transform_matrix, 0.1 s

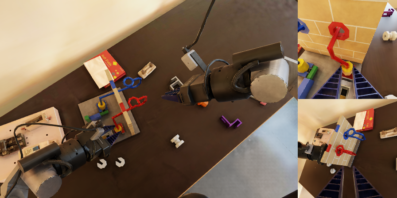R 393 -162 201, 44 67 -60, 41 -74 -54, 21. L 389 18 56, 26 -83 -50, -96 -29 -1, 24. Camera 191 -20 810, 32 -14 -94, -39 -92 0
right matrix: 0.802 0.407 0.437 0.393 0.009 -0.740 0.672 -0.162 0.597 -0.535 -0.598 0.201; gripper: 0.021
left matrix: 0.140 -0.956 0.259 0.389 -0.475 -0.294 -0.829 0.018 0.869 -0.007 -0.495 0.056; gripper: 0.024

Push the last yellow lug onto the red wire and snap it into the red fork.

right matrix: 0.802 0.407 0.437 0.392 0.009 -0.740 0.672 -0.162 0.597 -0.535 -0.598 0.201; gripper: 0.022
left matrix: 0.141 -0.955 0.260 0.388 -0.474 -0.296 -0.829 0.018 0.869 -0.007 -0.494 0.056; gripper: 0.052
